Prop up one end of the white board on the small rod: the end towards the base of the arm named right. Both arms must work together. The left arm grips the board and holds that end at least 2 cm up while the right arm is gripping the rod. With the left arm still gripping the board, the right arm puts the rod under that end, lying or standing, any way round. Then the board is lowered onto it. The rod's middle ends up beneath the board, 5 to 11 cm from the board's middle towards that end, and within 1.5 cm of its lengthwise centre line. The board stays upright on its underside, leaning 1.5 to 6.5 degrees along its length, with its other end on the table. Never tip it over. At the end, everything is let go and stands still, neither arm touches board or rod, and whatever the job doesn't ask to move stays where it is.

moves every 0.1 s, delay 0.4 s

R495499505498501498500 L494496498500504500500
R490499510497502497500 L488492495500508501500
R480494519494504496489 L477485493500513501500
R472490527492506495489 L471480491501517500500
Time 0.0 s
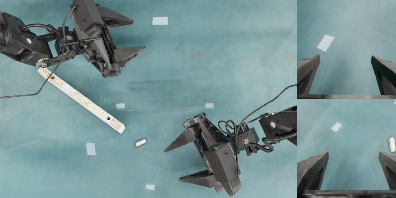C577 R507692257417545468455479587061 L491687329585541534540495408061

R468491531491506495486 L467480489502520500500
R468493532491506495492 L466482487502521500500
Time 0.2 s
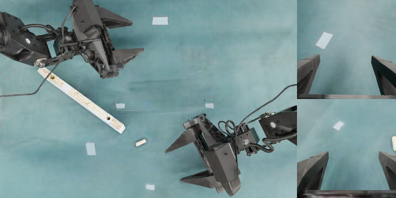C577 R507693257418547467454482587061 L489688328585543530535495407061

R472499527494504496491 L465485485502521501500
R476502522497503498495 L464487485502521501500
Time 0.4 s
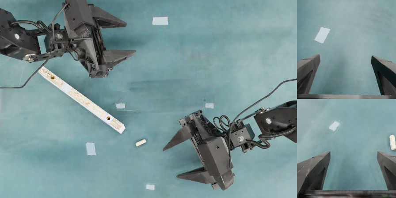C577 R504692260419549467456488589051 L484685326587544522526495404061

R484500514 L463490484502521501495
R490497508 L463491485502521501495
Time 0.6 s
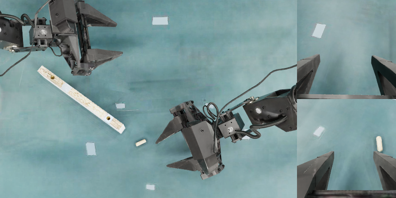C577 R499692265420551467459496591044 L477683324589544511514496401061

R493495505 L463493486502521501500
R493494504 L462495485502521501500
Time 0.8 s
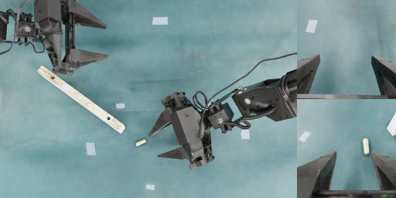C577 R496693269421552467461499592039 L471681321589545500502497400061

R492493505 L461497485502521501500
R493493505 L464498486502519501500
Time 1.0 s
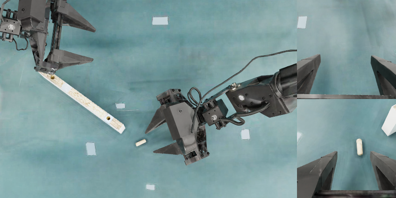C577 R495694270422553467461500592039 L464680318588546489489497401057

R495495505 L475499490501513501500
R497497504 L480501492500511501500
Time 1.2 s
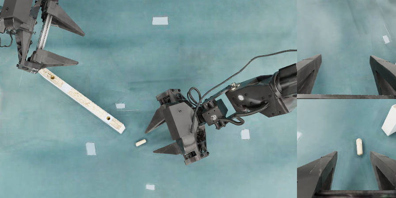C577 R495694270422553467461500592039 L457679316585547479476499403057

R498497502 L482502493500510501500
R499497500 L483502495500509501500
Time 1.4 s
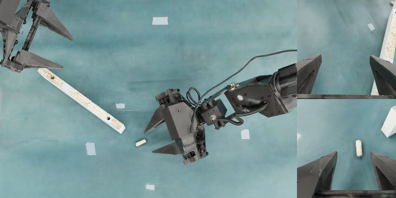C577 R494693270421552467461499592039 L451679313582548469464500407057

R499498499 L486502496500508500500
L490502498500506500500
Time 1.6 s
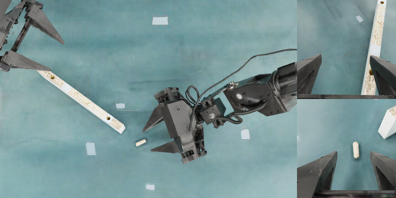C577 R493693271421552467462499592039 L447680311579549463458500409057

L493503500500504500500
L495504501501504500500
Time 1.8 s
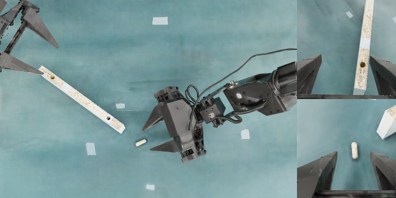C577 R493693271421552468462499592039 L443680310576550459453500412057

L495504501501504500500
L496504502500504499500
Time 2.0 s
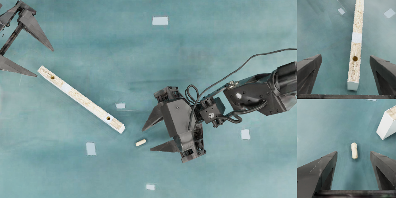C577 R493693271421552468462499592039 L441680309574550455449500414057

L496505502500504499500
L498503503
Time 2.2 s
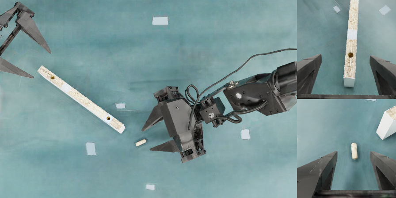C577 R493693271421552468462499592039 L440681308573551453446500416057

L500501503
L502499504
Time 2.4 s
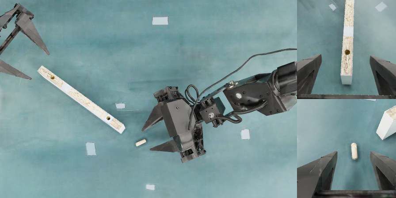C577 R493693271421552468462499592039 L439682307571551451444500417057

L502500503
L502499504
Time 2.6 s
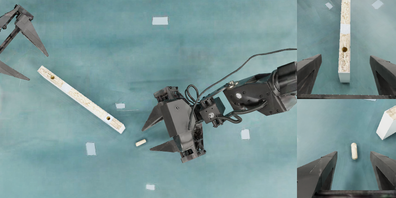C577 R493693271421551468462499592039 L438683307570551450442500419057

L502499504
L502499503
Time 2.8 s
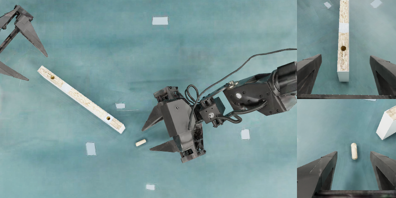C577 R493693271421551468462499592039 L438683307570550450442500419057

L501500502
hold
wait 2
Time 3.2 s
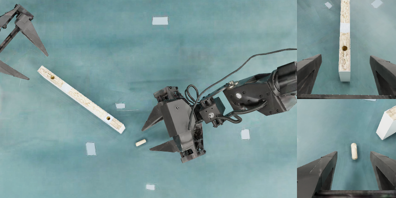C577 R493693271421551468462499592039 L438683308570550450442500419057

hold
hold
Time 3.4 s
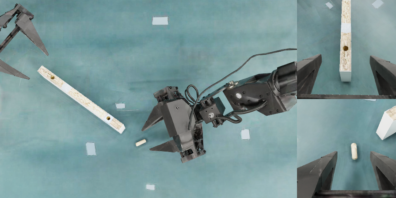C577 R493693271421551468462499592039 L438683308571550450442500419057

R497504499500499500500 L504506498500500500495
R493508498499497500500 L508513494500500500495
R492515498499496499500 L512520490
R492522499500496498500 L514524485
R494525500500497499500 L514526483
R496526500 L513527483
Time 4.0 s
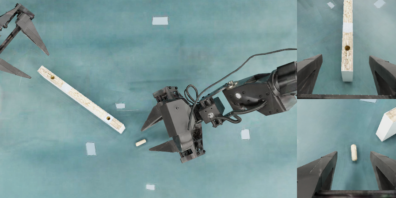C577 R492692270420550466460499592039 L439684309571550451443501418052

R499523500 L509523485
R501519501 L506517487
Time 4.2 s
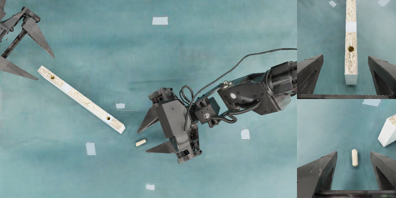C577 R490695270421550464458499591039 L442688307572550451442503418052

R501513502 L502510490
R501509501 L499504492
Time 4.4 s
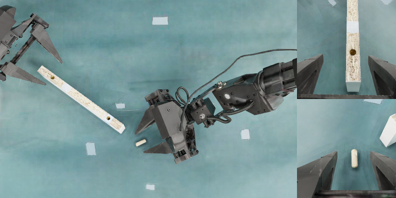C577 R489698269422550463457500590039 L445693306572550451442503418052

R501507502 L498501494
R502508502 L497501493
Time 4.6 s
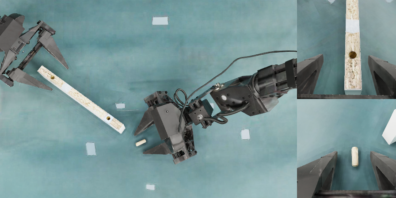C577 R489700269422550463457500590039 L447696304572550451443502418052

R502508501501499499461 L497501494500501501460
R502507502501500498461 L497500493500501501460
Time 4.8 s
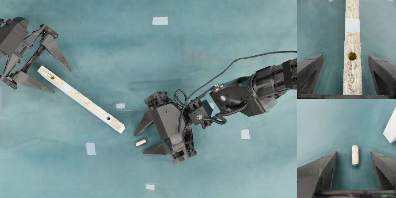C577 R489701269422550463457500590039 L448697304572550451443502418052

R503507499500499498476 L497500494500501501462
R503507500500500498495 L498500497500500501481
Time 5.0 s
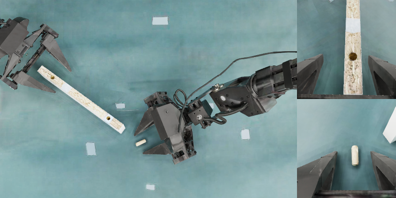C577 R489701269422550463457500590039 L448697304572550451443502418052

R503507500500500498495 L499499498500500500485
R503507501500500498495 L499499499500500500485
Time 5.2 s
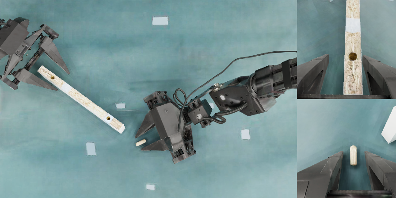C577 R489701270422550463457500590006 L447697303571550451443501418018

R503507500 L499500499500500500485
R502495502 L499491500499500499490
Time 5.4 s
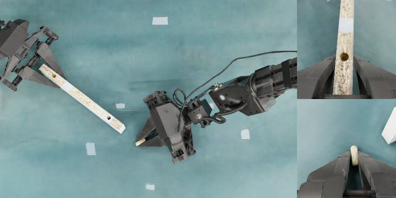C577 R489701270422550462457500590006 L447697303571550451443501418016

R501482503501499498495 L500482500498500498490
R502473513501495499495 L500479502497500495490
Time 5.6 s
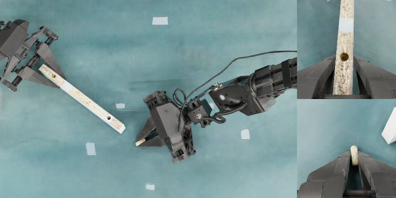C577 R489701270422549462457500590006 L447697303571550451443501418016

R500465524500491501495 L499481503495500492490
R499471524501493502495 L499488504495499494490
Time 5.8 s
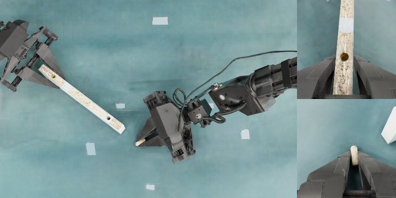C577 R489701270422550462457501590006 L447697302571550450442501418016

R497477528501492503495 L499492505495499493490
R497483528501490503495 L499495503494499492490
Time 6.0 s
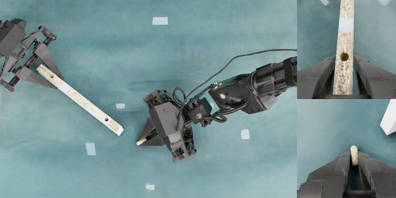C577 R490699270425552460454501589006 L447693301571548449441501419016

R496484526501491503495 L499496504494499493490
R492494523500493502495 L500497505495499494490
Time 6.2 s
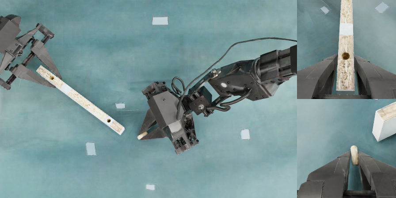C577 R490695276426553458451502587006 L446691302573544448442501419016

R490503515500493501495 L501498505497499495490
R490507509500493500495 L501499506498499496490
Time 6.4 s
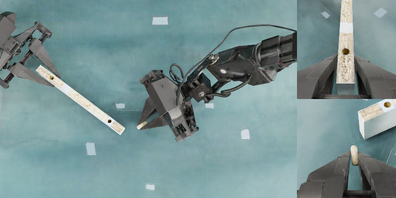C577 R489692280429552453446501584006 L446690302575539446441501419016

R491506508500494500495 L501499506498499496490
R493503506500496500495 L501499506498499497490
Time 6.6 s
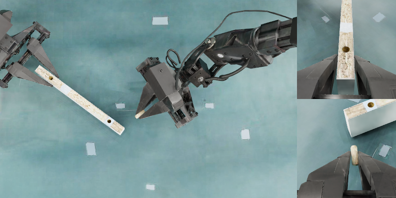C577 R488691285430551450442500582006 L445689301576535445441500419016

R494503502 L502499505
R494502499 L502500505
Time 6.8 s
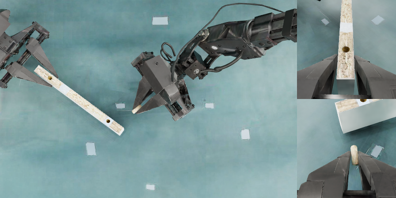C577 R486692287432551447439500579006 L445689301577533445441500419016

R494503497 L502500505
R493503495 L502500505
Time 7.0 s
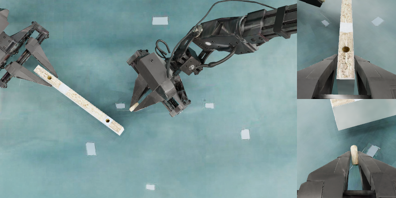C577 R485693288434551445436500577006 L445689302577531444441500419016

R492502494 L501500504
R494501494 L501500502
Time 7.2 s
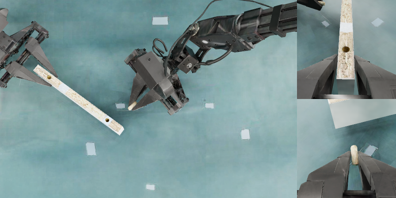C577 R485694288434551445436500577006 L445689302577531444441500419016

R496499493
R497498494
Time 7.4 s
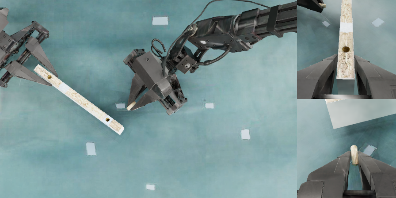C577 R484695288434551445436500577006 L445689302577530444442500419016

R498498495
R498498495
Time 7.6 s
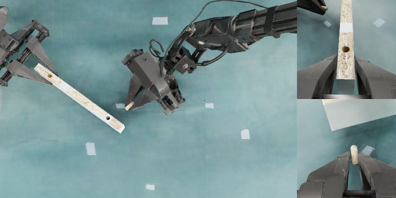C577 R483696288434552445437500577006 L445689303578530445442500419016

R498497495
R498497496
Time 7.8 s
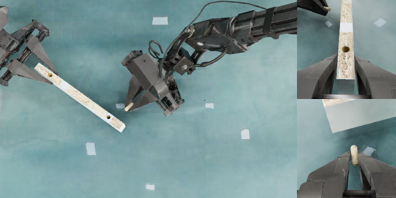C577 R483696288434551445437500577006 L446689303578530445442500418016

R499499499
hold
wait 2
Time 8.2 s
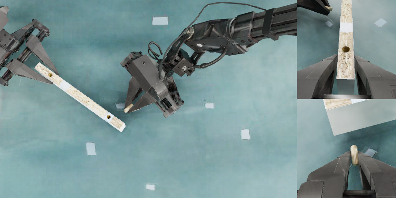C577 R482696287434551445436500577006 L446689303578530445442500418016

L499499501499500498490
L498497500497500497490
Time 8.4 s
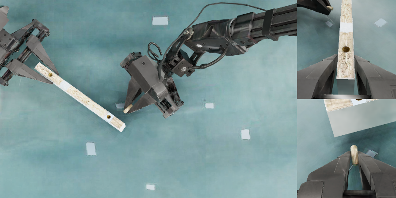C577 R482696287434551445436500577006 L446689303578530445442500418016

L498495502496500494490
L497493503495499492490
L497492503494500491490
L497492503494500491490
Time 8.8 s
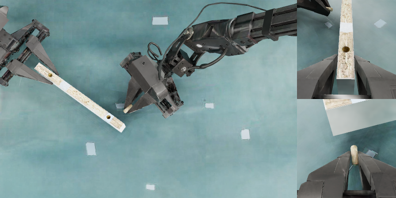C577 R482696287434551445436500577006 L445688303578527444442500419016

L497494503495500493490
L497495502496500494490
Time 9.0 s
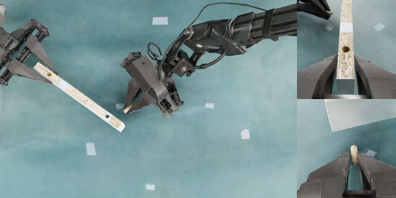C577 R482696287434551445436500577006 L445687303580522444442500418016

L498497501498500497490
L499498501
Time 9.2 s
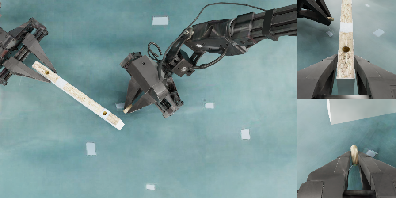C577 R482696287434551445436500577006 L445686304581515443442501418016

hold
hold
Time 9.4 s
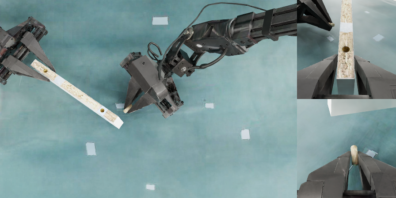C577 R482696287434551445436500577006 L444685304581511443442500418016

hold
hold
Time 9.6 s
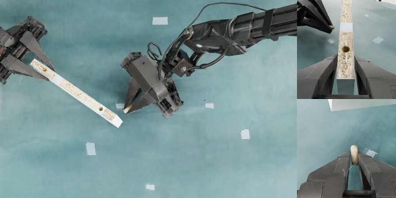C577 R482696287434551445436500577006 L444684304581510443442501418016

R498500497
R497501495
R496502495
R496503495
R495505495
R497507496
